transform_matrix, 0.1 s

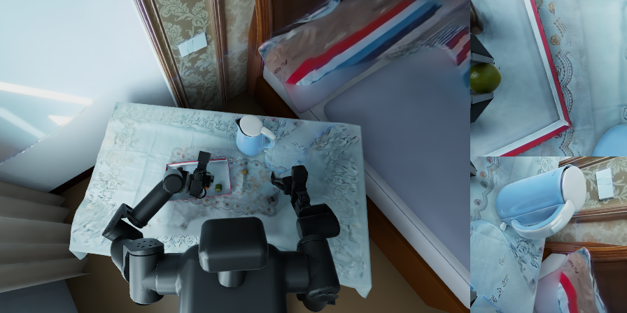R 365 -222 220, 82 13 -55, 15 -99 -1, 107. L 384 126 62, 38 -10 -92, -24 -97 1, 31. Camera 64 -15 1219, 34 0 -94, -2 -100 -1
right matrix: 0.546 0.146 0.825 0.365 0.071 -0.989 0.128 -0.222 0.835 -0.011 -0.551 0.220; gripper: 0.107
left matrix: 0.894 -0.245 0.377 0.384 -0.222 -0.970 -0.103 0.126 0.390 0.008 -0.921 0.062; gripper: 0.031

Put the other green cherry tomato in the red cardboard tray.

left matrix: 0.890 -0.253 0.379 0.408 -0.232 -0.967 -0.102 0.143 0.393 0.003 -0.920 0.054; gripper: 0.020
